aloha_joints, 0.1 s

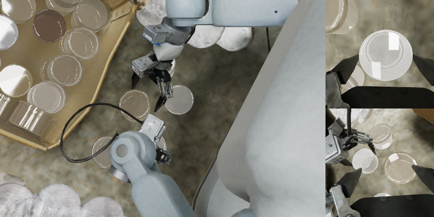R joints -68 68 7 91 -11 -28 -60, 297 3 122, 3 70 -71, 91 -31 -27, 101. L joints 77 -70 -4 -99 61 25 70, 221 101 41, 0 -18 -98, -100 0 0, 101. Camera 130 189 1067, 11 -20 -97, -87 -49 0
[1.339, -1.226, -0.063, -1.724, 1.069, 0.437, 1.222, 1.00, -1.179, 1.187, 0.119, 1.595, -0.199, -0.485, -1.050, 1.00]

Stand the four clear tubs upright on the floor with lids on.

[1.338, -1.229, -0.064, -1.713, 1.067, 0.433, 1.214, 1.00, -1.169, 1.172, 0.172, 1.610, -0.121, -0.569, -1.132, 1.00]
